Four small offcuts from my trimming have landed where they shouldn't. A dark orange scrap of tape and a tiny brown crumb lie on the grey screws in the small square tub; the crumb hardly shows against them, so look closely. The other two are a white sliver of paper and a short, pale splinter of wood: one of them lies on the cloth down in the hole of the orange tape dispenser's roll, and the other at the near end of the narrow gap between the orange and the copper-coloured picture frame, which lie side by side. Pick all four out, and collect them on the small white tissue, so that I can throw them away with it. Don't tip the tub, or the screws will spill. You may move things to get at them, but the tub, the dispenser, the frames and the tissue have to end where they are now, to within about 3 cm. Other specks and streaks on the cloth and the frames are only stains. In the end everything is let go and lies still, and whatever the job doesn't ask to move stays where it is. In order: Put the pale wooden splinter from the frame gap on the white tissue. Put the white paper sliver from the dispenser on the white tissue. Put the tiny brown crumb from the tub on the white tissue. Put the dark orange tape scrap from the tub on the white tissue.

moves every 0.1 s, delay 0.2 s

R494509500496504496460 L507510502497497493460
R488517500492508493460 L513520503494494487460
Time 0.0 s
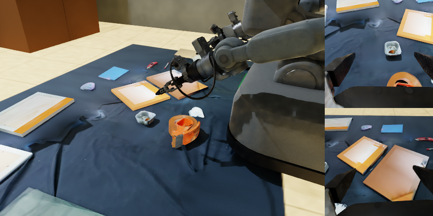C530 R547591558421554528532499595102e686521513 L502598456436561546560502580102e618520371

R477522500488512491460 L518525510493492481460
R473529501485515488460e451548495 L521531511492491477460e485533524
R469529501485516488460e443550508 L521531514491490477460e426532479
R468529500486515487462 L521533513490491477468
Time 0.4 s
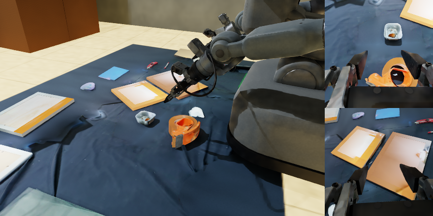C530 R543600558433569529546507589055e677531510 L509609456449579533551498586056e615526376

R468531499485515487478 L528541508487492473483e379529476
R470533502485514485490e434531561 L533546507485492470494e397533505
R469533503485515485500e426527537 L529543503485492471500e420531522
R469532505486515485500 L523538503486493475500e442528532
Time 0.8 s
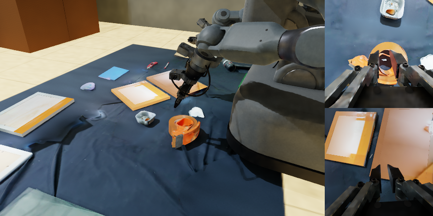C530 R534614557455586524567515572014e655547522 L516620461471593520537492592019e590536372

R470533502485516486500 L510525503491495485500e462518526
R471533503485516486500e425509504 L504515504495497491500
R474534504485516486500e428501515 L502508501497499496500
R475533506486516486500 L499502502e479496495
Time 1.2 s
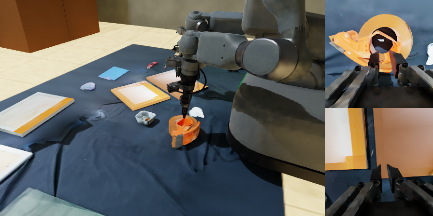C530 R523628556479597510584513552012e625556529 L524633462499600504527496596018e569545380

R479529503488514487500 Le474492489
R482524501489511489500e448486522 L498500498
R488517501492508492500e465486527
R494512507496505494500 Le479493493
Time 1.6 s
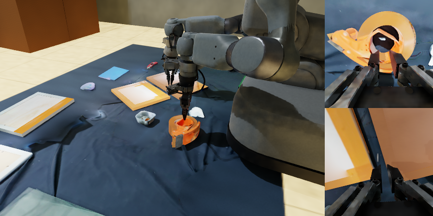C530 R513640556497600493595505532012e600554533 L524635462501600502526498597018e562544379

R497507503498502497500 Le477492492
R499503500 L497499499
hold
hold
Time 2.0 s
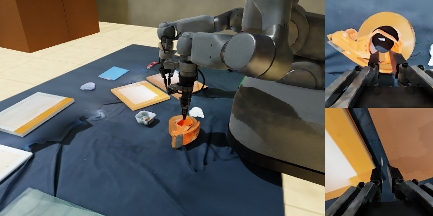C530 R511644557503599487597500526012e591551540 L524635463500600502527498596018e558543378

hold
hold
hold
hold
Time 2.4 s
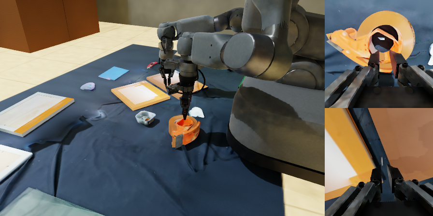C530 R511644557503599487597500526012e590551539 L525635463501600502526498596018e557543378

hold
hold
L500500499501513502495
L499500498502527503495
L500500495501534504500e457475482
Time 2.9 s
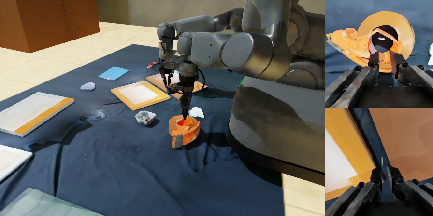C530 R511644557503599487597501526012e590551539 L525635463500600503530497595018e555541377

L499500496501534505500e437466485
L499500496501534505500
L499500496501534505500
L500500495501534505500e441461507
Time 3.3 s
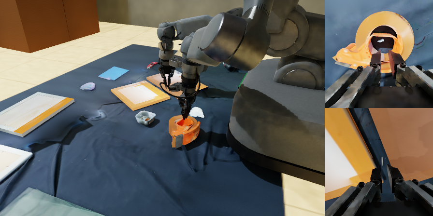C530 R511644557503599487597501526012e590551539 L525635463496600507569497573014e538531372

L499500494501535505500e446462512
L498499495501534505500
L499500495500534505500
L500500494500533505500e470473514
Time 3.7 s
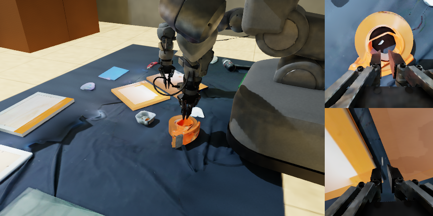C530 R511644557503599487597501526012e590551539 L526635462494599513595502532014e516517374

L498500494501533505500
L499500495500519503500
L499500496499505501500
hold
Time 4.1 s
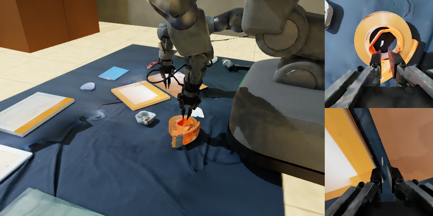C530 R511644557503599487597501526012e590551539 L527635460494598517599508487014e506507378

hold
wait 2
L499510502
L497519504
R499506499500498500500 L496528504
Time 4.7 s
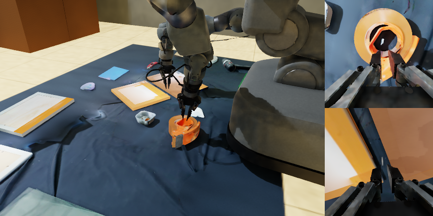C530 R511644557503599487597501526012e590550540 L527635460494598517598508485014e505507379

R499513498500495500500e497493520 L495532503e493513524
R501516498500495499500e497492523 L496530502e492510524
R505516505502497498500 L494525501
R503511502 L495517500
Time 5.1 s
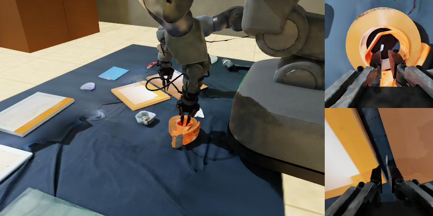C530 R510647555502599485596502529012e590549543 L526645462495598517599508485014e503512385

R503508501 L498512500
R501506500e500495515 L499508499e493499512
R501505500e500493519 L500506499e491497514
R503504507 L497503499
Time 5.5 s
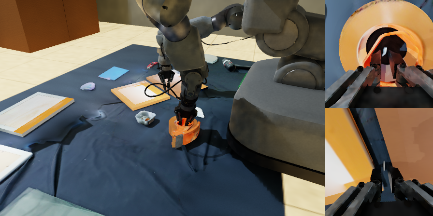C530 R510652555503599486595501530012e588548546 L525651463494598517599508485014e502514390

R502502503 L498502499
R503502503501500500488 L498502499500499500486
R503502502501500500488e501497508 L498502499500499500487e497499505
R503502502500500499494e501497508 L498502499500499500493e497498505
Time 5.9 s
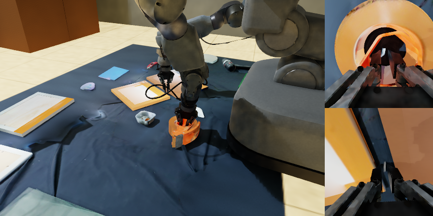C530 R510652555503599486595501530009e588546550 L525652463494598517598508485011e500513393

R503501502
R503501501
R502501500
R502491501 L500489498
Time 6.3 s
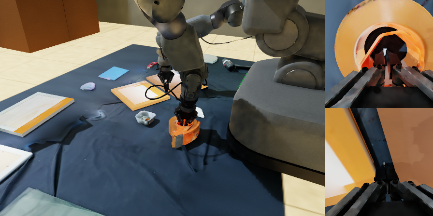C530 R510652556504599487595501531002e588546551 L525652463495598517599508485005e500513394

R501482503 L501477496
R496476504 L503465494
R494476502e506492520 L505460495
R496486501e503490522 L505465496e491474493
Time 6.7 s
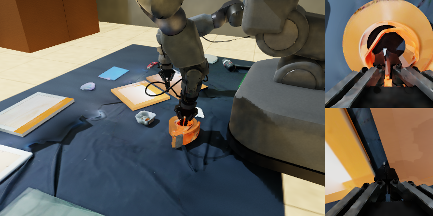C530 R511648557505599487595499530002e590545553 L525647461494598516599509485005e499509391

R497494504 L504472498e490477499
R496497499 L502484499
R496498499 L501495500
R496498499
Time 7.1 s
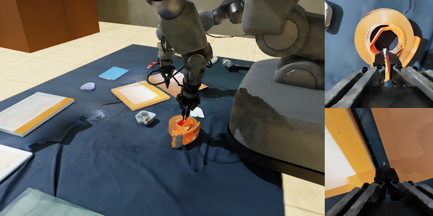C530 R511644557505599487595499530002e591543558 L526634460494598517599508485005e496501387

R497498500
hold
hold
hold
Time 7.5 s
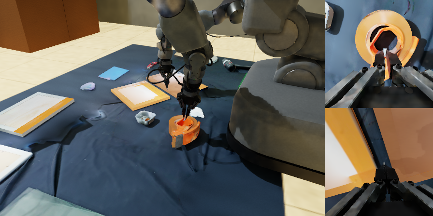C530 R510644557504599487595500530002e590543558 L527634460494598517599508485005e496500387

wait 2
L503495507500496500496
L506490515500491499496
L515494534502485497496
Re500493512 L518501547502481497496e499528534
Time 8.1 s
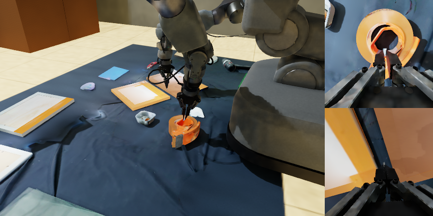C530 R510644557504599487595500530002e590543559 L527633460493599515599508490005e496502389

Re500492514 L523506556502477496496e501537546
R501500503 L521509559502476497496
L520512555502477497496
R501501497 L519514551502478497496
